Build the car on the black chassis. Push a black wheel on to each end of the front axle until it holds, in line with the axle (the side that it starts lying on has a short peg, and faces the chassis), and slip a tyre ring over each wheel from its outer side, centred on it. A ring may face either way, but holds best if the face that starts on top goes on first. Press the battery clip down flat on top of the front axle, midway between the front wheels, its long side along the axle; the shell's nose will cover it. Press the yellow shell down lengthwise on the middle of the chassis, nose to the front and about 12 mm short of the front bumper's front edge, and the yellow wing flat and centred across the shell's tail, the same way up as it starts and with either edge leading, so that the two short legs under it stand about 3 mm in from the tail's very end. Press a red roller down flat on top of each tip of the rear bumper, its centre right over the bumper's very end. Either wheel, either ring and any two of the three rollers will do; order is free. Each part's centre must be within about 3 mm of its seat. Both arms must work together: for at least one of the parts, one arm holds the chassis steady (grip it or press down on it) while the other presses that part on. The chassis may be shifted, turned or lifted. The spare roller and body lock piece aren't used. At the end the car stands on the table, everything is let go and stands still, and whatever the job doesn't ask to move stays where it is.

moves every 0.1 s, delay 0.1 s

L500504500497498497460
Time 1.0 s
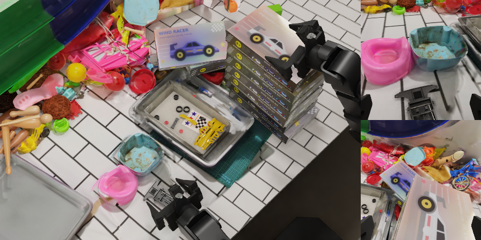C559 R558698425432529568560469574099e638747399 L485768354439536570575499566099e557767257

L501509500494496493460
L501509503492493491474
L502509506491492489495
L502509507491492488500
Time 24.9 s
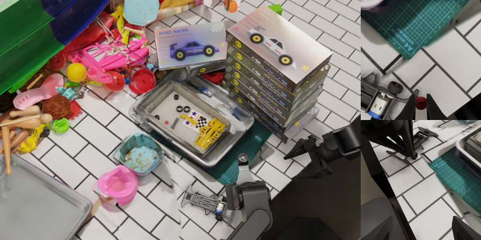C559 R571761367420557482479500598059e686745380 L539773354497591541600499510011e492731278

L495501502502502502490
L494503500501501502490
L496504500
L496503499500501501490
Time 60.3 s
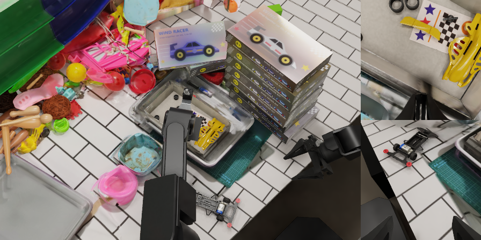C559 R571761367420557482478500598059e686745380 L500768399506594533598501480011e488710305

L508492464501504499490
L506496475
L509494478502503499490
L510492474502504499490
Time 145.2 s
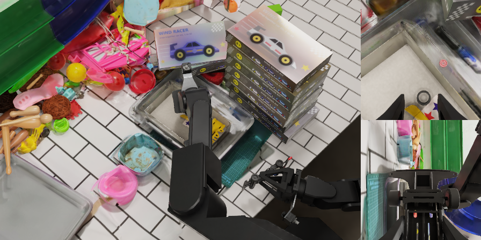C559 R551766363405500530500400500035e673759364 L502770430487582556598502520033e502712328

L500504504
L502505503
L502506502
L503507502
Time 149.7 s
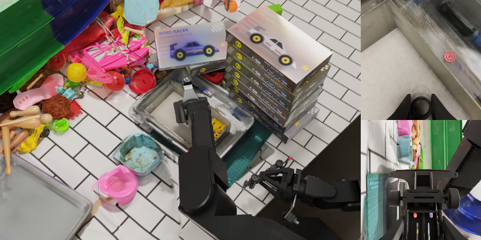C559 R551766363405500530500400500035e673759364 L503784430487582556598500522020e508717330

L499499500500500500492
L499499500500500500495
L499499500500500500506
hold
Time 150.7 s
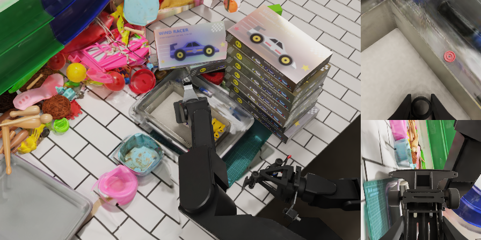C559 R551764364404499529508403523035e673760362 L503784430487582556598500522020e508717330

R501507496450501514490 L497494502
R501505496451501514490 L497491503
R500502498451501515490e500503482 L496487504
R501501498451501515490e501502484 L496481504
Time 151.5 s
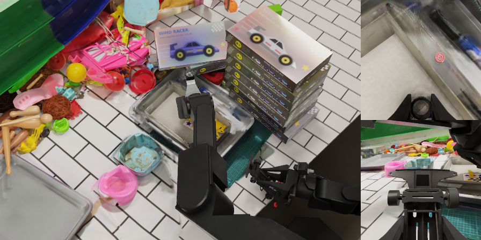C559 R551767364404501530529523593035e674762349 L505777429488583554598501521020e506715329

R501495499464501512490 L505454491506501501500
R501496498468501511490 L511459491506503500500
R501496498469501511490 L516465486506503501500
R500498497468501511490 L518471480506502501500e488509475
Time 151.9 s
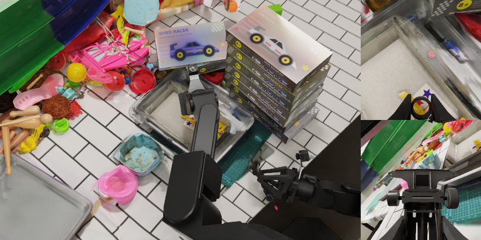C559 R551766364405501530521572566035e674762342 L507764425487581557598500521020e499714322

R501499497468501510490 L522476474506503500500e489512473
R501501497480500506490 L518489481504502498500
R501501498480501506490 L519494479503503500500
R501502498471500509490 L519493475503501501500
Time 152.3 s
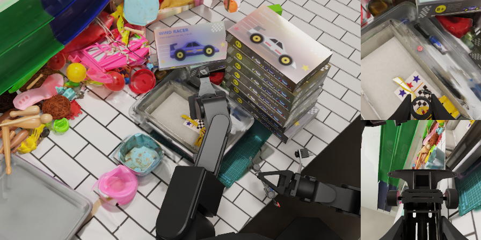C559 R551765364405500530511594534035e673763337 L513755418488577563598500519020e495716315

R501502497468501510490 L526494467503503500500
R501504496480501506490e496499477 L520499477502503499500
R501504497493501501490e498499485 L520496478502503500500
R501504497 L519493474503501501500
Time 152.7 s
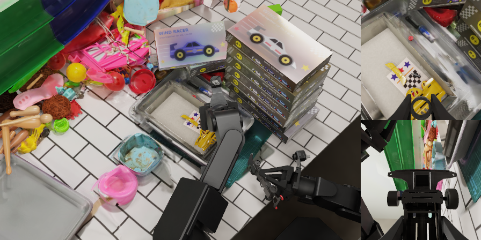C559 R551765364405499530500600501035e672763331 L521752408487574566598500518020e494720308

R501503498 L525494467503503500500e499515479
R501502498 L520499476502503499500e501513484
R501502498 L520497477502502498500
R501502497 L517491475503500500500
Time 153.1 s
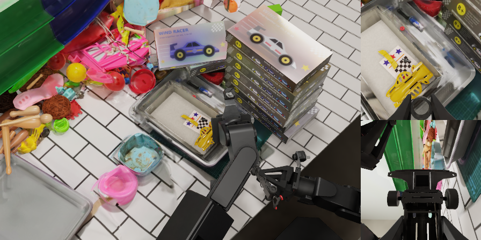C559 R551765364405500530500600501035e671763330 L528751400489572568599500516020e494723304

R500501498 L524491469504502501500
L521499476502503499500
L520498476501503499500
L517495473502501500500
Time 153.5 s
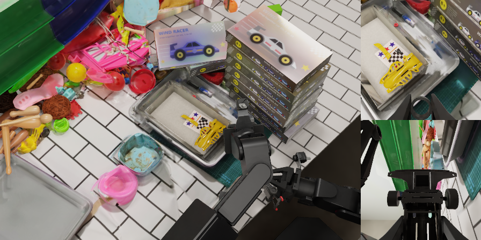C559 R551765364405500530500600500035e672763329 L535748391489569572599500516020e494725301

L525494467503503500500e504512488
L520498476501503500500e505512490
L519501477501502499500
L515500478502500500500
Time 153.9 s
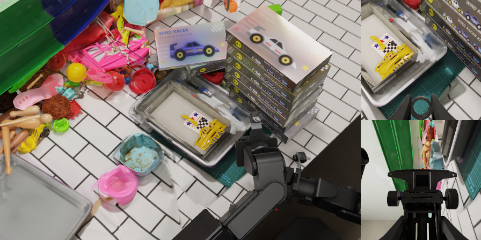C559 R551765364405500530500600500035e672763329 L541745382487565575599502515020e495729298

L521503475501502499500
L515503481
L509507486500502499500
L506509490
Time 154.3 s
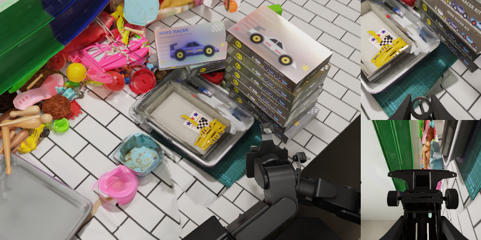C559 R551765364405500530500600500035e672763329 L548745375489563577599501513020e497731297

L504513488
L504510491
L502507492
L501506494
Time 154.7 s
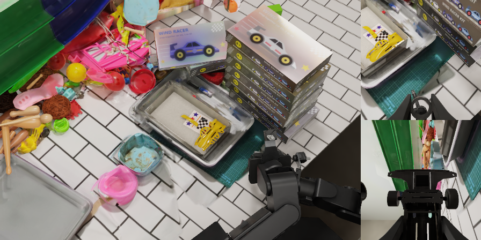C559 R551765364405500530500600500035e672763329 L550748373490564576599500512020e498733295

L500507495
L499508497
L498511497
L497510496
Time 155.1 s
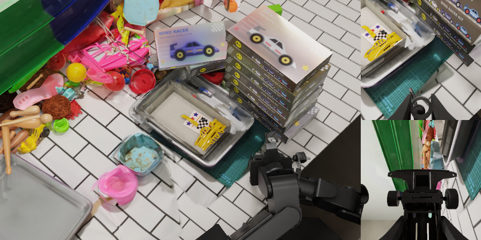C559 R551765364405500530500600500035e672763329 L550749372491563577599500512020e498734294

L497509496
L497506498
L497506498
L497506498
L498506498
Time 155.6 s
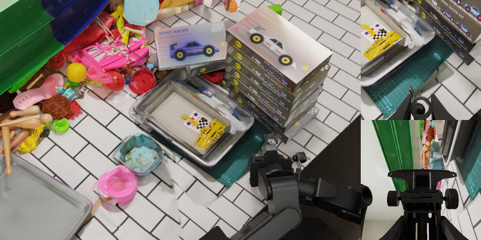C559 R551765364405500530500600500035e672763329 L550750372491563577599500512020e498735293

L498505498
L499503499
hold
hold
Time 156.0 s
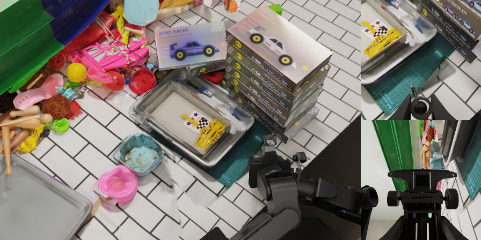C559 R551765364405500530500600500035e672763329 L550751371490564576599500513020e498735293

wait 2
L500505497
L500508495
L500510494
L500508497
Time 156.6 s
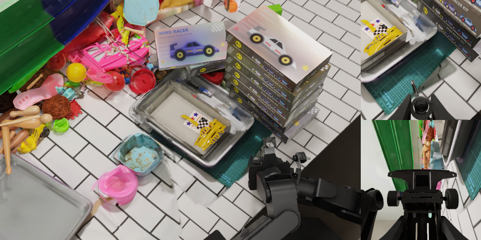C559 R551765364405500530500600500035e672763329 L550753370490564576599500513020e498736291

L500506500
L500506501
L499505502
L500502504
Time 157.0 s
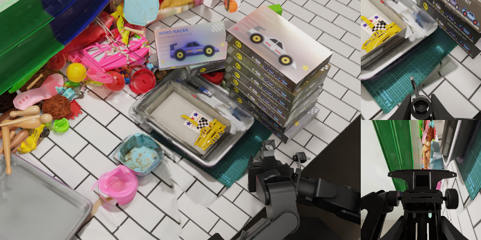C559 R551766364405501530501600500035e672763329 L550756370490564576599500513020e499737290

L500501504
L500500505
L500500506
L499499506
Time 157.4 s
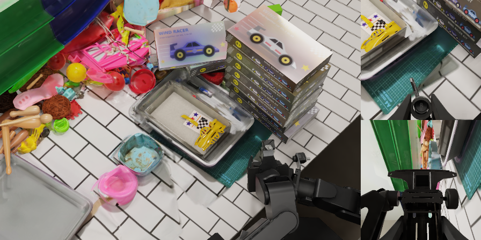C559 R551766363405501530501600500035e672763329 L550756371490565576599500512020e499737290

R500498500 L499499505
R500498500 L499498504
R500498500 L499498504
R500498500 L499498504
R500498500 L499498504
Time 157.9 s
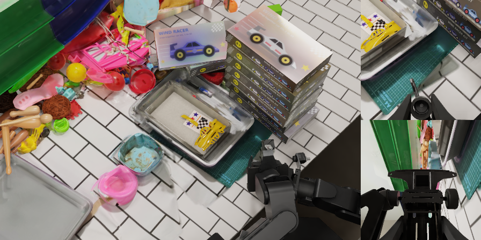C559 R551766363405501530501600500035e672763329 L549757371490565576599500512020e499737290

L499498504
L499498504
L500498503
L499498502
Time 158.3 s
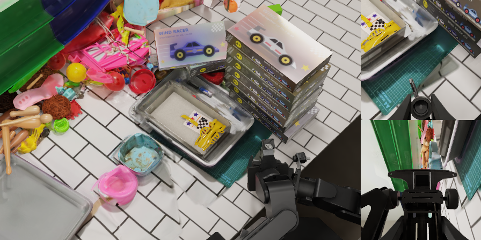C559 R551766364405501531501600500035e672763329 L550757371490565575599500512020e499737290

L499498501
L499498501
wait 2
L500499501497500500500
L499500501492500499500
L500499501489500499500
L500499501488500499500
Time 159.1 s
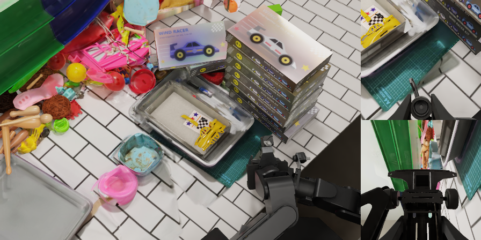C559 R551766364405501530501600500035e672763329 L549757371491571570599500513020e499735293

L501500501489501499500
L500501500489501499500
R501502501 L500499500494501500500
R501502501 L501498500e494486511
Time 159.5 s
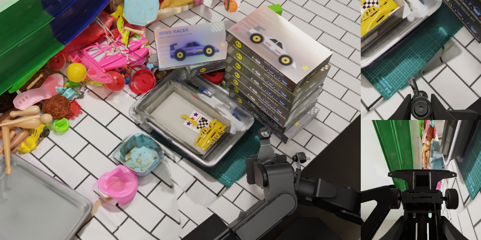C559 R551765363405500530500600500035e671763329 L549758371492582557599500513020e497731299

R500502500 L501500498e494486510
R500502500 L501498498
R500502500 L501498497
R500502500 L501498497
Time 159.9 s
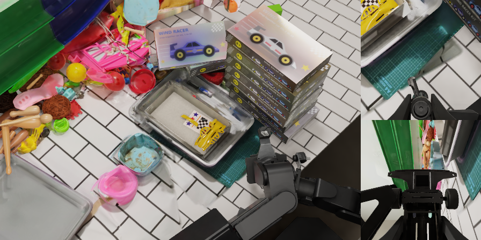C559 R551765363405500530500600500035e671763329 L549758371492582557599500513020e496728302

L501498498
L501497498
L501497498
L501498498
L502499499
L502500498
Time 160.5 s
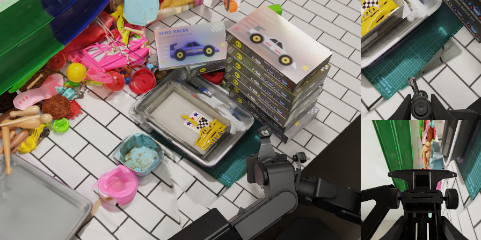C559 R551765364405500531500600500035e671763329 L550758371492582557599501513020e496728302

L502500499
L502500498
L502500499
L501500499
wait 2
L501500499500500499515
L501500499500500499515
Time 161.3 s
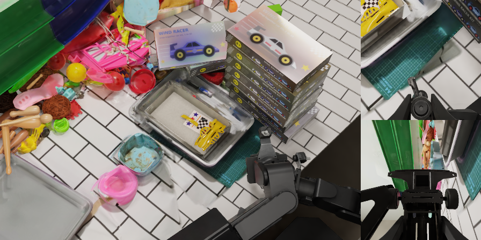C559 R551765363405500530500600500035e671763329 L550758371492581558599500513022e496727302

L500501499499499500510
L498503500
L498502502
L498500502
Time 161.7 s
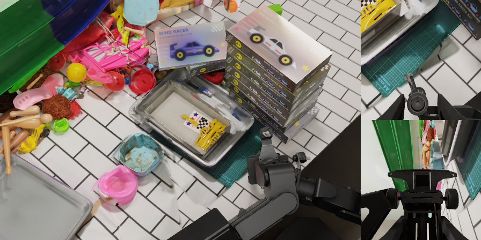C559 R551765363405500530500600500035e671763329 L550758370493582557599500512033e496727302

L498501501
L498500501
hold
hold
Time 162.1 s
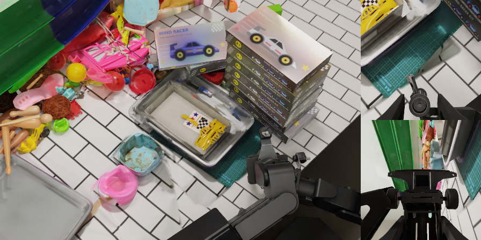C559 R551765363405500530500600500035e671763329 L550758371492582557599500513033e496727303

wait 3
L500496501
L500492501
L500481502
L502472502e491472519
L499468512499510500518e484461515
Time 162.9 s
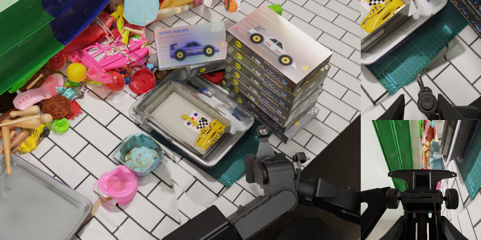C559 R551765363405500530500600500035e671763329 L548755370490583555599501516033e494724304

L493471520495518501518
L478485528496514502510
L468504529494510503500e486475493
L472511522494504503500e491480498
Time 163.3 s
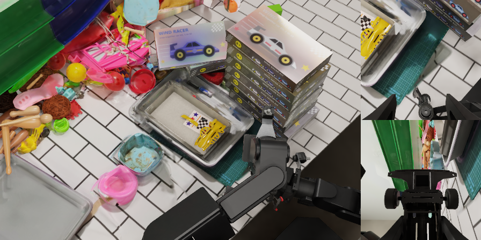C559 R551765363405500530500600500035e671763329 L548748378503587550599502490050e489711307

L473509522495506504500
L478514523493512502500
L475513520494506502500
R498500499504497498490 L472511523494505503500
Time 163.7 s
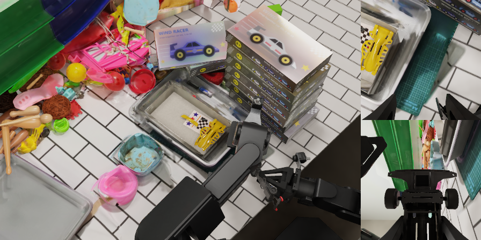C559 R551765363405500530500600500035e671763329 L540753386506591541597504475050e487705308

R495500497507494497490 L479513525493512502500
R495499498506495498490 L479510523494507502500
R492497500510493497490 L480512524494507502500
R490497498513491495490 L484515524492512501500
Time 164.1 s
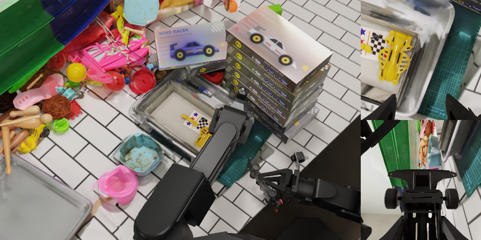C559 R550767362403503525504600506035e672763332 L531757394508594532592505461050e487700312

R492497499510493497490 L483512523494507502500
R492495499510493497490 L480513524494507502500
R490496496513490495490 L481518522492512502500
R492494499511492497490 L484516521494506502500
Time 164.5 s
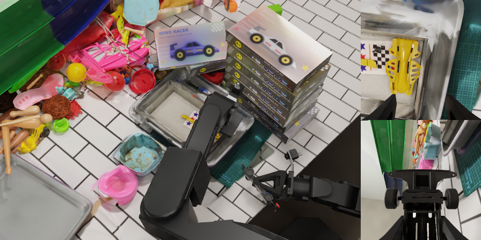C559 R547768360401508515511597521035e670764339 L526762401511597521583503444050e491696320

R491491501512492498490 L487516516496503501500
R489493496514490496490 L492520510496506500500
R487491496516489496490 L493521507497502501500
R487490498516489496490 L499515504
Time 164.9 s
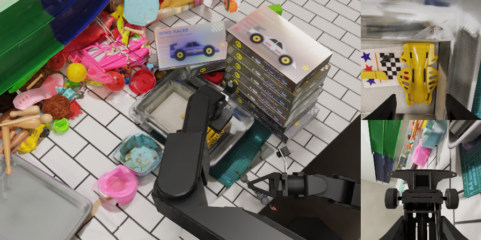C559 R542769358401515503515590541035e667764349 L521770407510598515578501438050e497695329

R488490496516488496490 L503510499
R488491497516488496490 L504507498
R488491497516488495490 L507506498
R488491496516489495490e482498525 L508506498
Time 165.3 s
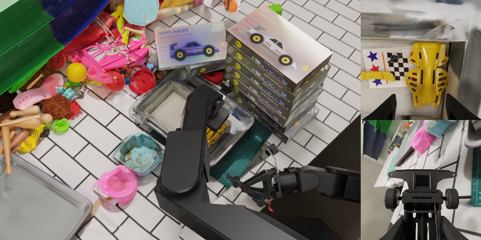C559 R538769356404526490515578561035e661764359 L519770408509598515579502439050e498695330

R488490496516489496490e481497524 L508506498
R488491495515489496490 L508506498
R487492496515488496490 L508506498
R488493498515488495490 L505505498
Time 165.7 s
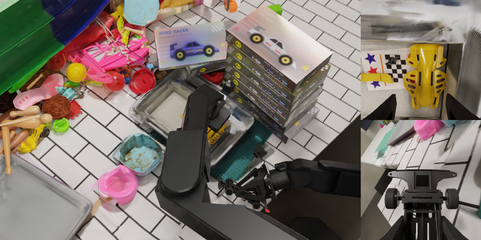C559 R534768353409536481509563577035e654763368 L521771408510598515578501438050e498696331

R489497499516489495490 L502502499
R489499498516489495490
R490504498516489493490
R489504499516489494490
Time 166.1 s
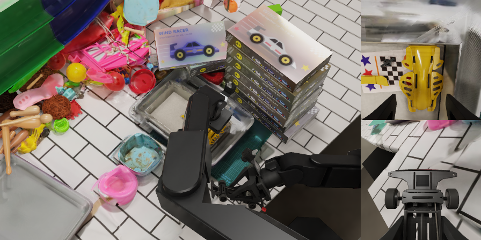C559 R530768351415547477502547588035e646761376 L521772407510598514578501438050e499696331

R490505500516489494490
R490507499516489494490
R491508499515489494490
R492509500515489494490
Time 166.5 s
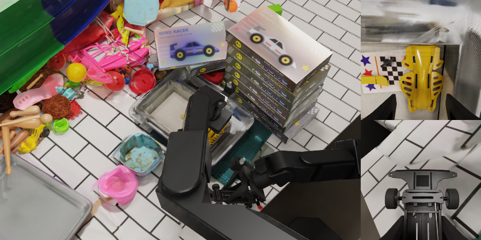C559 R527772350424560476491528596035e637757385 L521772407510598514578501438050e499696331

R493509501515489494490
R494509500515489494490
R494509500515489494490
R494509499514488494490
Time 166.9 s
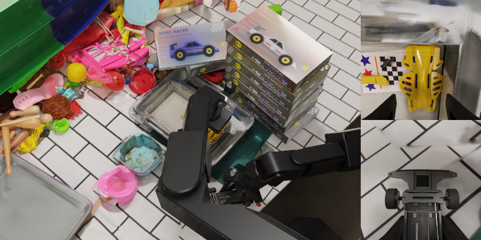C559 R527778350436574479476507597035e629752391 L521772407510598514578501438050e499696331

R494509499509493498490
R495509501503498500490e496501498
R499511498
R498508499
